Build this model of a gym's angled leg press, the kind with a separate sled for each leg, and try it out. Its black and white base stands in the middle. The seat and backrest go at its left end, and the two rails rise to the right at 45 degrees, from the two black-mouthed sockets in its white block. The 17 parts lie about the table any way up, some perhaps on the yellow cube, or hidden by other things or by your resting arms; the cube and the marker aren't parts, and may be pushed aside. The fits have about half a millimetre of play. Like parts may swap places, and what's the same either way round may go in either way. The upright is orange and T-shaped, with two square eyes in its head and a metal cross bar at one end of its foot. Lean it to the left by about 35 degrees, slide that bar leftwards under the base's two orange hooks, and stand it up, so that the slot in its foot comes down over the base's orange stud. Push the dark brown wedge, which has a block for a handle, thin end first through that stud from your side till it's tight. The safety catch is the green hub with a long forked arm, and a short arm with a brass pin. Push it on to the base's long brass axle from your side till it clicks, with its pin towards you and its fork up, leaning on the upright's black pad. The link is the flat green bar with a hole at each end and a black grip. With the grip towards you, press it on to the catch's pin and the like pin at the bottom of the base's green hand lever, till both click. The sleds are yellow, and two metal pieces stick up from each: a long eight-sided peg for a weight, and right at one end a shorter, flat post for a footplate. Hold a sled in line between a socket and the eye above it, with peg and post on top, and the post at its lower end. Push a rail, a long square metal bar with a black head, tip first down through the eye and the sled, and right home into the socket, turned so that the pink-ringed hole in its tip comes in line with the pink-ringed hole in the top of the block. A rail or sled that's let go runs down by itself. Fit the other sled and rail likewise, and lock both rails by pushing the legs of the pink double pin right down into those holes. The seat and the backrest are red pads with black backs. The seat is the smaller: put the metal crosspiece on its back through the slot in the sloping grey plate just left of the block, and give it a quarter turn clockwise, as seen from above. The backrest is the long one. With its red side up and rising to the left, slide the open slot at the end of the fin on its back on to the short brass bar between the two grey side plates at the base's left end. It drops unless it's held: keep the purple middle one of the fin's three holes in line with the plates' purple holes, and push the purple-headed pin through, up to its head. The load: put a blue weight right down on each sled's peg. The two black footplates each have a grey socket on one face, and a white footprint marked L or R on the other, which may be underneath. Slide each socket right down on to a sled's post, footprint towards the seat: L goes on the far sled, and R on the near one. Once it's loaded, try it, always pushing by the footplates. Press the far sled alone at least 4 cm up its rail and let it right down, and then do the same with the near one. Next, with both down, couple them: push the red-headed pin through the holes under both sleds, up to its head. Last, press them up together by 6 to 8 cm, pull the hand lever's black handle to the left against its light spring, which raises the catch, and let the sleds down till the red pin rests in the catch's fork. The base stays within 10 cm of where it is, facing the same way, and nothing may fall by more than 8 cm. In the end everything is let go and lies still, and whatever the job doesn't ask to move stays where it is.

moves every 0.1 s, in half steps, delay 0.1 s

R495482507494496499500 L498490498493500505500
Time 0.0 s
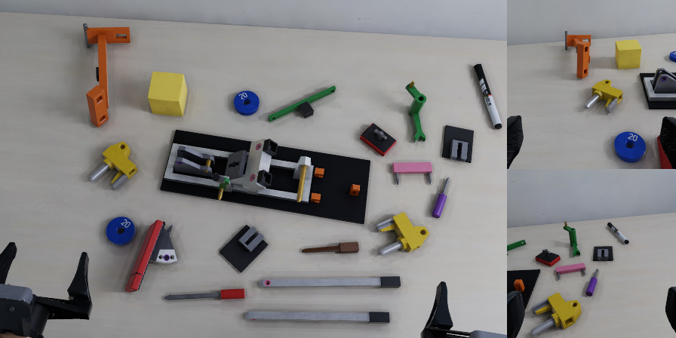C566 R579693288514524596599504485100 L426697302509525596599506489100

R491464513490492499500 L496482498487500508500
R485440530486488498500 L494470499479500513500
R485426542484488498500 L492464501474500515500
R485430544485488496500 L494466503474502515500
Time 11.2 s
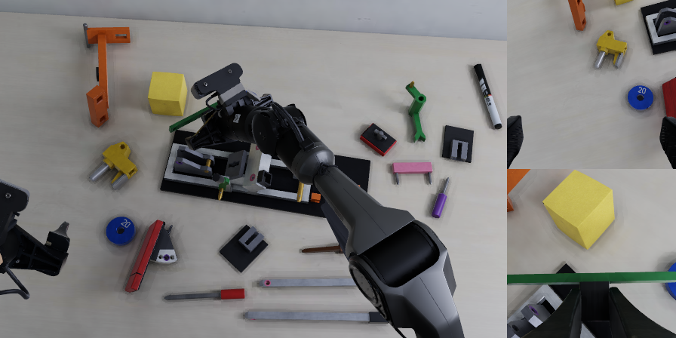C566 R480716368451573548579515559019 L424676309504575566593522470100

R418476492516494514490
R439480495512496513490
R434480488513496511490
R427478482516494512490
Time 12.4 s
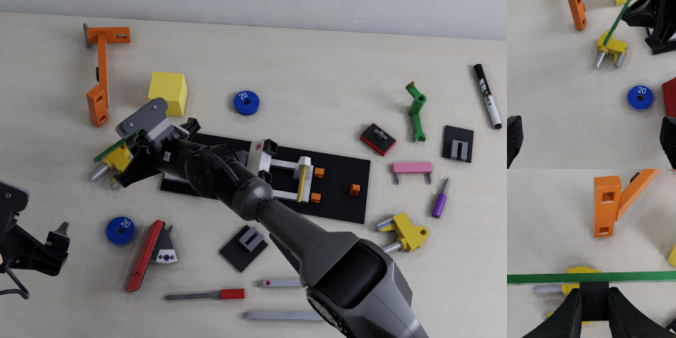C566 R449714354437562547568515571019 L424676309504575566593522470100

R446502450506486497490
R460500465506490499490
R461504456505488495490
R459510446503486494490
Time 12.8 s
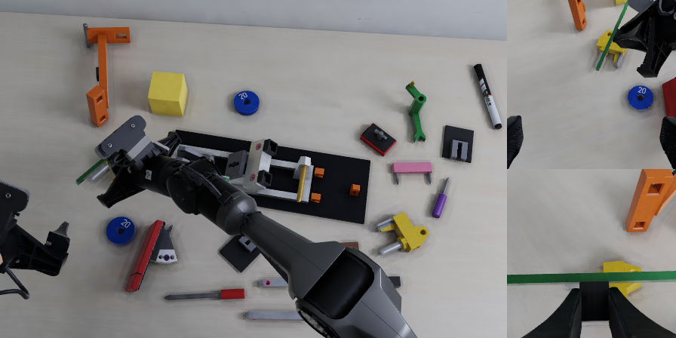C566 R441716346435562543563513576019 L424676309504575566593522470100

R456516437501484490490
R469510455501488494490
R472512449501488492490
R473516441501486490490
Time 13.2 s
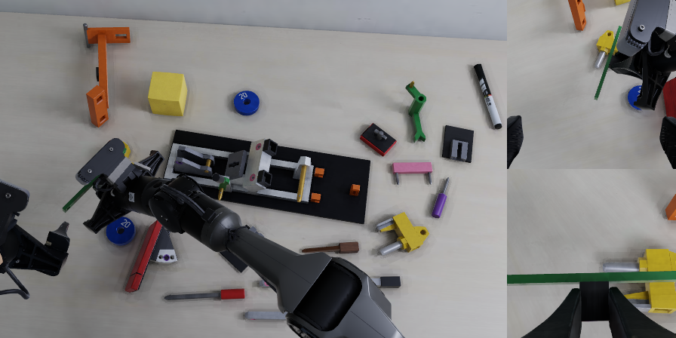C566 R435719336434566537557511581019 L424676309504575566593522470100

R472522431500484486490
R480518450501488488490
R481520444501488488490
R481522438500486486490
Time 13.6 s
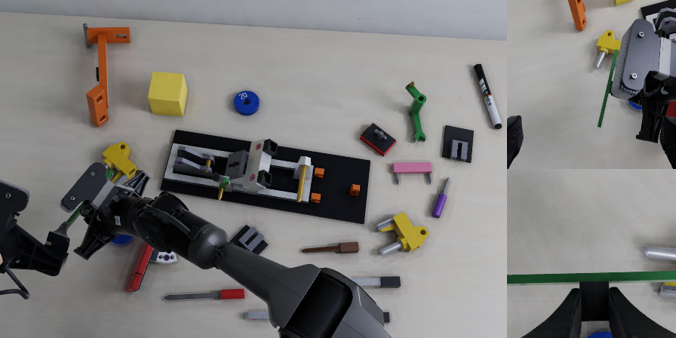C566 R432722326436570531551508586019 L424676309504575566593522470100

R480524432500484484490
R484526431500484484490
R486522435500486486490
R487516445503488488490
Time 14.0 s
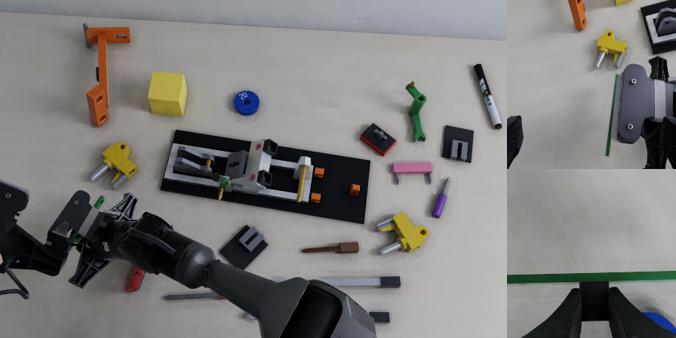C566 R429727315441576525544505590019 L424676309504575566593522470100

R492512465503492492490
R495510472503494494490
R498508480501494494490
R498508482501496494490
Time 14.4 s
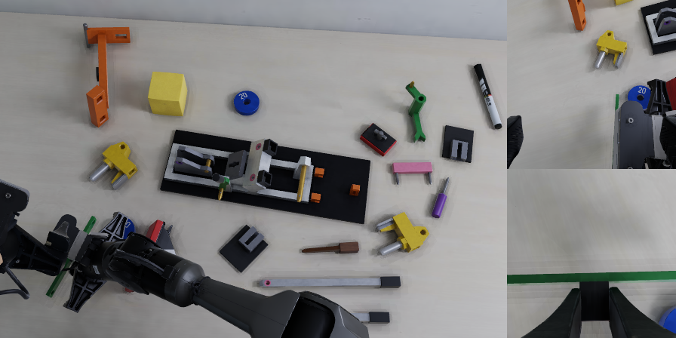C566 R428729307443579522539502592019 L424676309504575566593522470100

R498508482501496494490
R496504484504496496490
R495498489
R495498491
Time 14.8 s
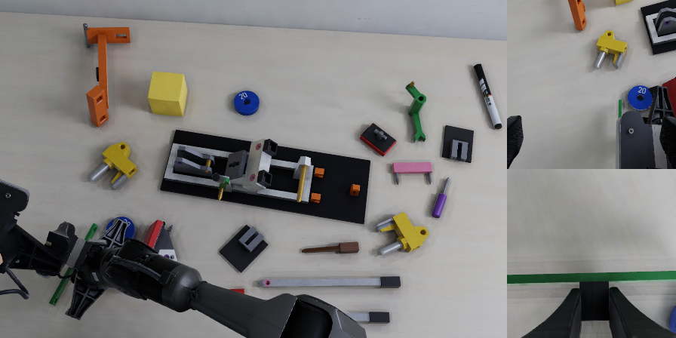C566 R428731304446582521537501593019 L424676309504575566593522470100

R495498491502496500490
R497500490
R497500494
R500498496
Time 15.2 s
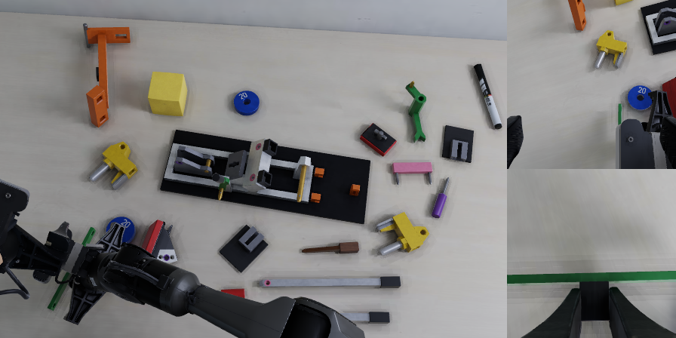C566 R428731303446582520536501593019 L424676309504575566593522470100

hold
hold
hold
hold
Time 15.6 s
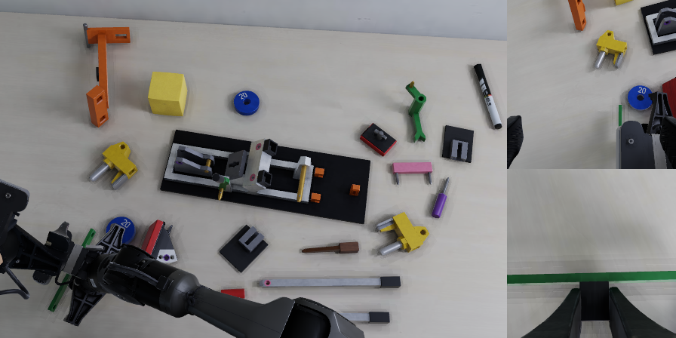C566 R428731302446582520536501593019 L424676309504575566593522470100

R498496500
R496494500
R496494500
R496494502
R496494502
R496494502
R498494502
R498494502
R496494502
R496492502
R496492502
R496492502
R496492502
R496492502
R496492502
R496492502
R496494502
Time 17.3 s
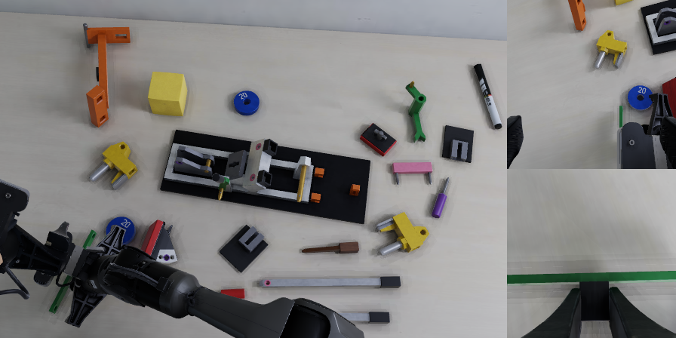C566 R428732302447582520536501593019 L424676309504575566593522470100

R498494502
R498494502
R498494502
R498494502
R498494502
R498494502
R498494502
R498494502
R498496502
R498496502
R498496500
R498496500
R498496500
R498496502
R498496502
R498496502
R498496500
R498496500
R498496500
R498496500
R498496502
R498496500
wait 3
R500504502
R500510502
R498510502
R498516500
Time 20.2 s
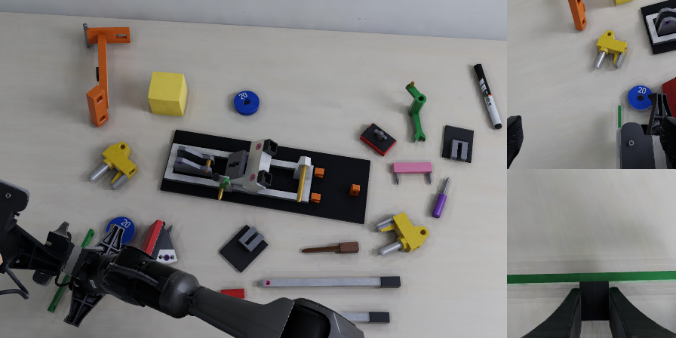C566 R427731302446582520536501593019 L424676309504575566593522470100

R500522500
R500522502
R500530502
R502536500
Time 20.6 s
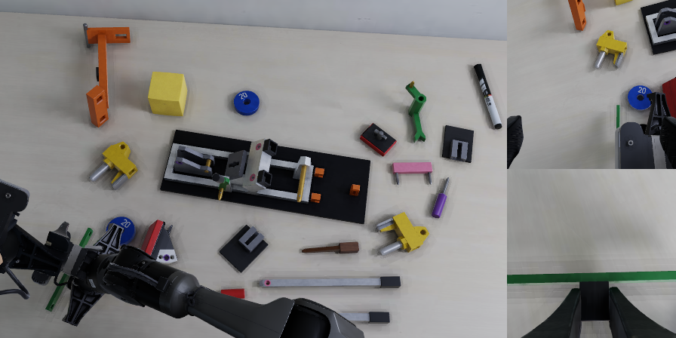C566 R427731303445581521536500593019 L424676309504575566593522470100

R502534498
R502528498
R502524498
R504522498
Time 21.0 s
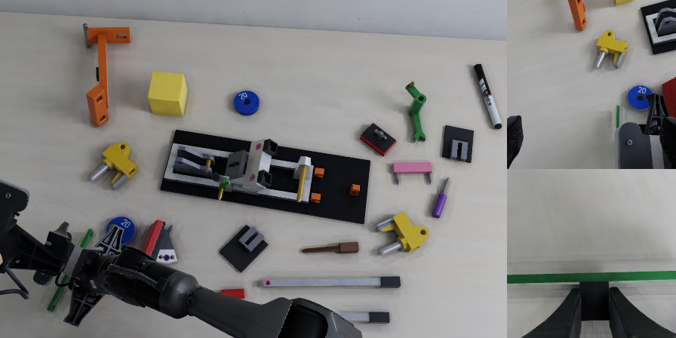C566 R427733303445581521536500593019 L424676309504575566593522470100

R504522498
R504522500
R504522498
R504522498
R504522498
R504522498
R504522498
R504522498
R504520498
R502512498
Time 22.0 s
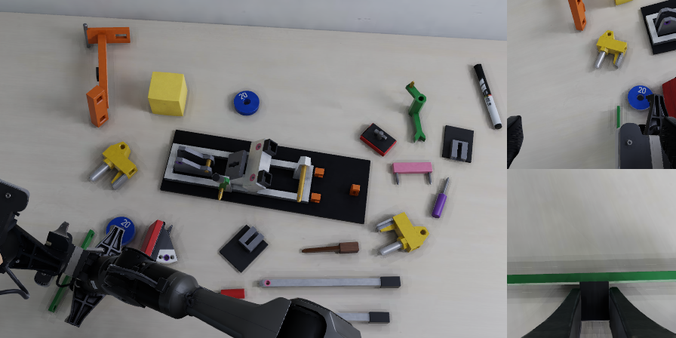C566 R427734303445581521535500594019 L424676309504575566593522470100

R502506500
R502504500
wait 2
R502504498
hold
R502504498
R502504500
R502504500
R502504500
R502504500
R502504500
R502504498500500498516
R502502498500500498516
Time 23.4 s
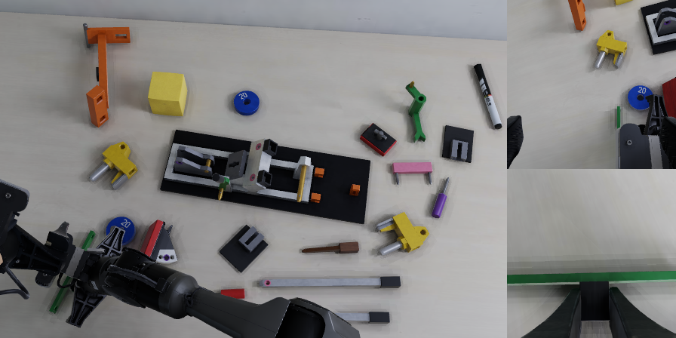C566 R427735303446581521535500594020 L424676309504575566593522470100

R502502498500500498512
hold
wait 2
R512486497
R523470493
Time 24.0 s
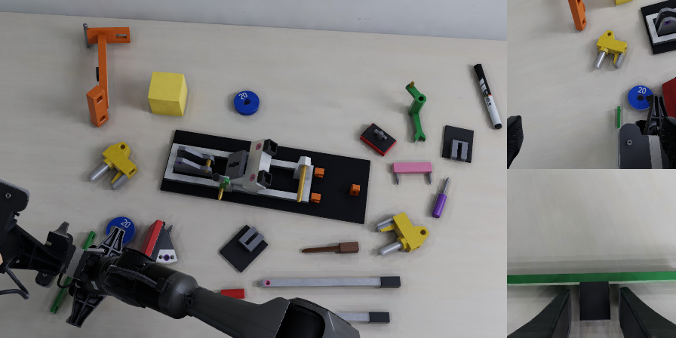C566 R427735303446581520535500594034 L424676309504575566593522470100

R529458491
R529448491
R521452491500500504500
R517462494
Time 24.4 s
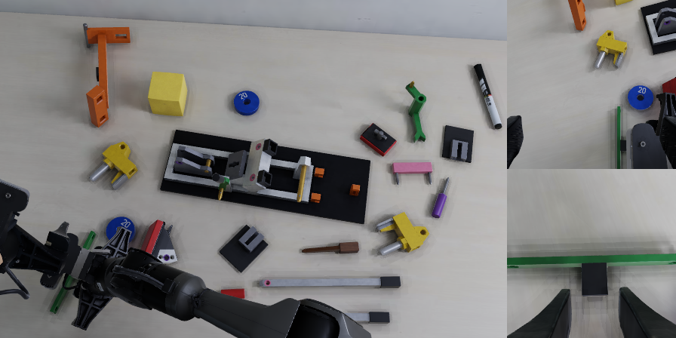C566 R431731301447582520535500594034 L424676309504575566593522470100

R510474497
R504482500
R500486502
R500486502
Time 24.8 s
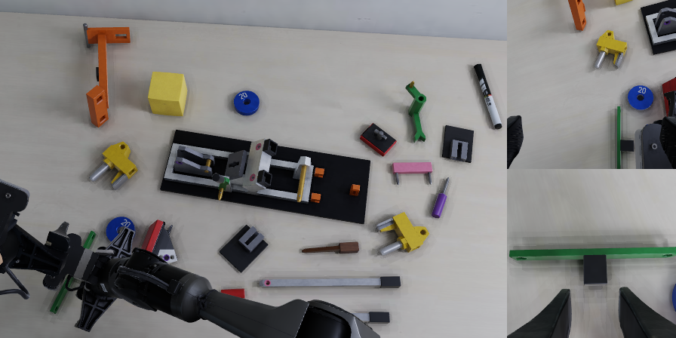C566 R433729300447582520535500594034 L424676309504575566593522470100

R498486502
R498486502
R500486502
R498486502
R498486502
R498486502
R500486502
R498486502
R498486502
R498486502
R498486502
R498486502
R498486502
R498486502
R500488502
R500488502
R500488502
R500490502
R500490502
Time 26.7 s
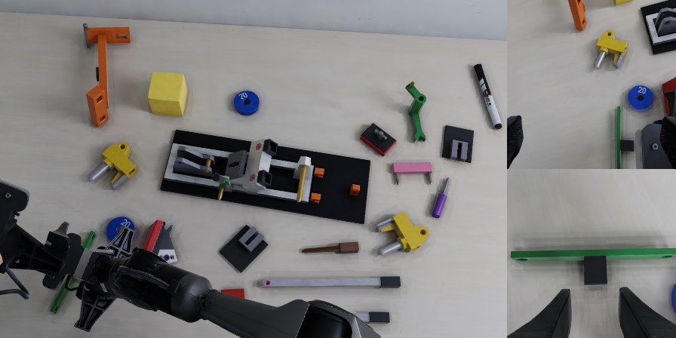C566 R433728300446582520535500594034 L424676309504575566593522470100

R500492502
R500494502
hold
hold
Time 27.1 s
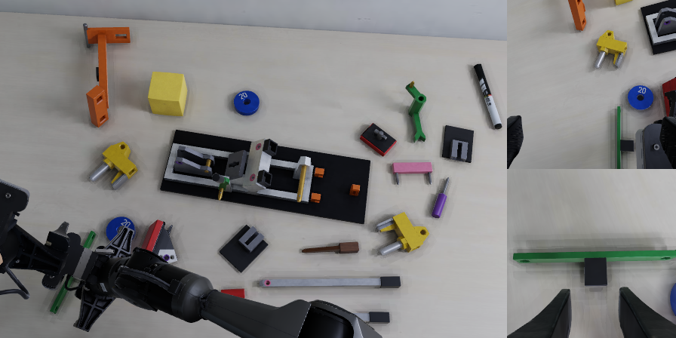C566 R432727300446582520535500594034 L424676309504575566593522470100

hold
L502496520496504496500
L503492540491506495500
L506498564487508491500
L507508576482508488500
L506512568483506490500
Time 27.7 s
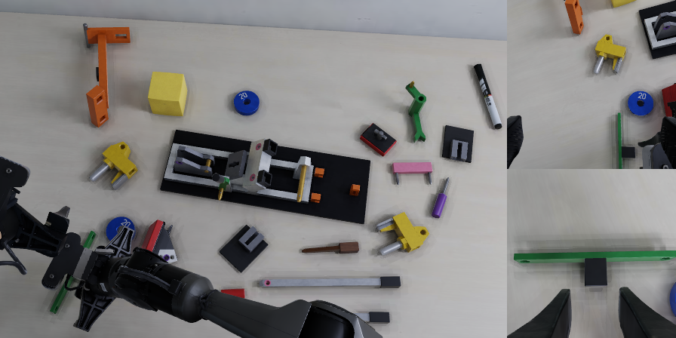C566 R432727300446582520535500594034 L424676316507579561592518466100

L504520568485506490460
L502528570484506488460
L501532572484506488460
L501536574488506487473
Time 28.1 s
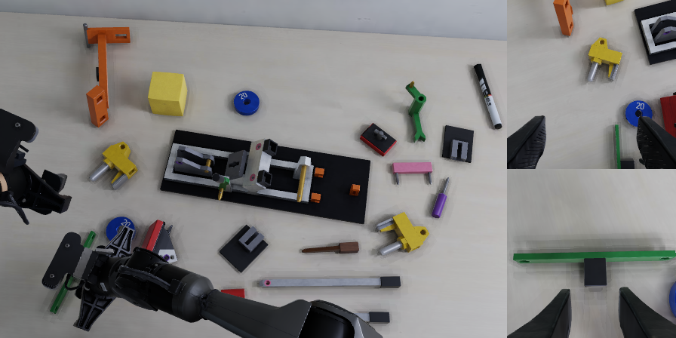C566 R433727300446581520535500594034 L425681328513585551592509461061

L501538574491506489486
L499538573493506489500
L499540575497508490500
L499544575499508490500
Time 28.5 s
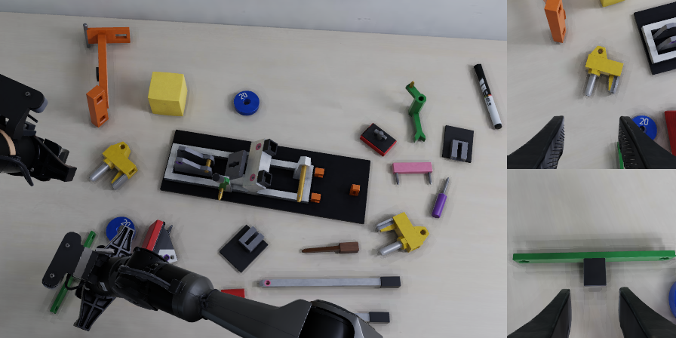C566 R433727300446581520535500594034 L424688340520588543590500457041

L498544571501508492500
L498546571503506494500
L498548571505508495500
L500548566505508495500
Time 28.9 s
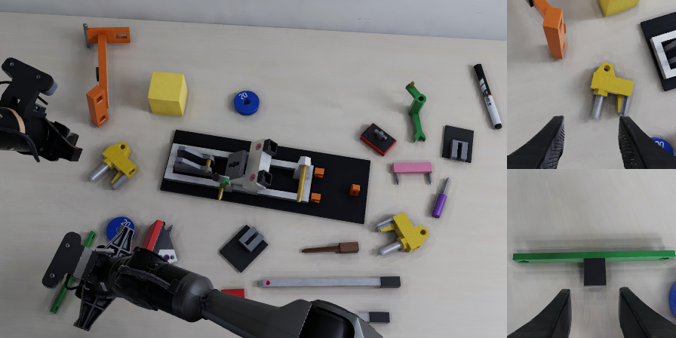C566 R433727300446581520535500594034 L424697351525588540588496453041

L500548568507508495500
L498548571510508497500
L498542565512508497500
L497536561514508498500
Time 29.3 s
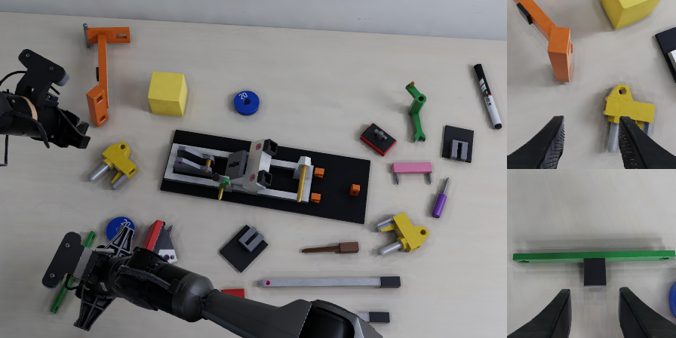C566 R433727300446581520535500594034 L425707361529587540585496448041

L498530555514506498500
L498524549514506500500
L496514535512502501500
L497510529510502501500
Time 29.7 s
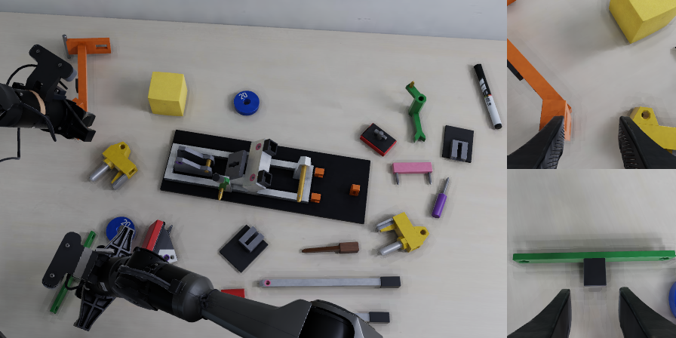C566 R433727300446581520535500594034 L425713369531584544583499444041

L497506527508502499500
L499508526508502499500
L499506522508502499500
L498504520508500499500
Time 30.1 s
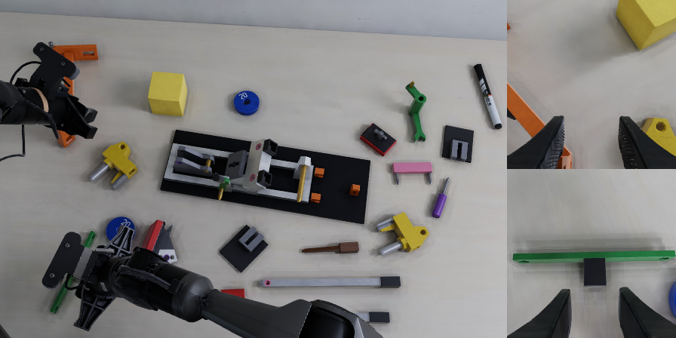C566 R433727300446581520535500594034 L424716373532583546581501442041

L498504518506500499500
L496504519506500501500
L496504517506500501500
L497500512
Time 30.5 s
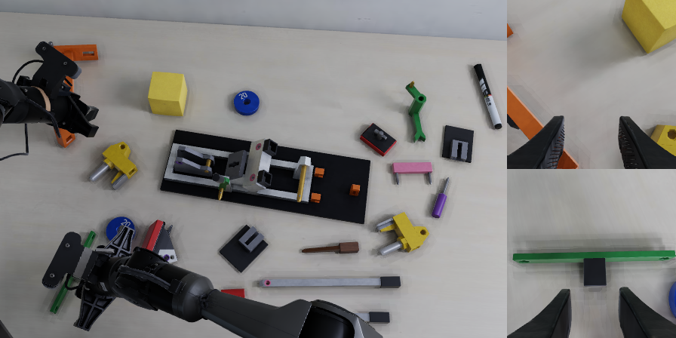C566 R433727300446581520535500594034 L424718375531582547581503441041

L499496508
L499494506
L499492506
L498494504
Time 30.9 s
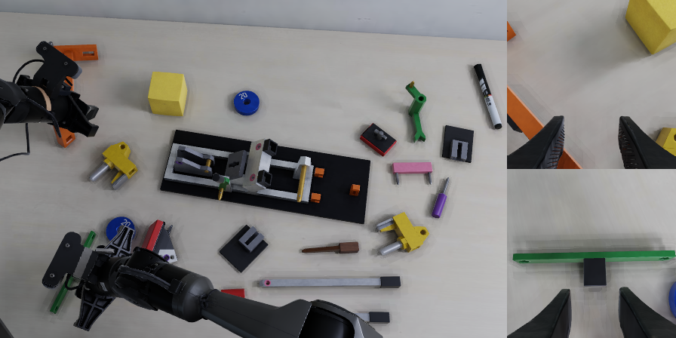C566 R433727300446581520535500594034 L424718376531582548581504441041

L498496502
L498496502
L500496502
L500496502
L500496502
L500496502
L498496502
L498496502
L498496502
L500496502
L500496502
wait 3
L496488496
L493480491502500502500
